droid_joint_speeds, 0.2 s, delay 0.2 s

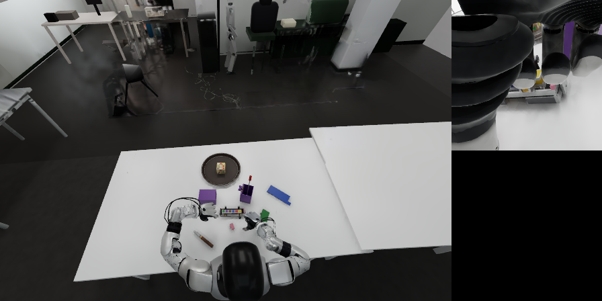R joints -9 -48 43 -44 -28 50 26, 244 -50 61, -11 50 -86, -97 -23 -2, 49, tips -10 -71 134, -10 -134 132, 4 -79 86, 19 -84 84, 33 -87 74. L joints -39 52 -28 16 29 -64 -37, 272 118 102, -1 1 -100, 25 -97 -1, 30, tips -13 75 135, -14 119 134, -1 79 85, 14 83 83, 28 83 77. Camera -73 42 1062, 64 -2 -77, -6 -100 -2

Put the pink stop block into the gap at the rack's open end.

[-0.12, 0.18, 0.12, 0.17, -0.04, 0.01, 0.00, 0.37, 0.000, 0.000, 0.000, 0.000, 0.000, 0.000, 0.000, 0.000, 0.000, 0.000, 0.000, 0.000, 0.000, 0.000, 0.000, -0.14, 0.01, 0.04, 0.43, 0.12, -0.37, 0.15, 0.59, 0.000, 0.000, 0.000, 0.000, 0.000, 0.000, 0.000, 0.000, 0.000, 0.000, 0.000, 0.000, 0.000, 0.000, 0.000]
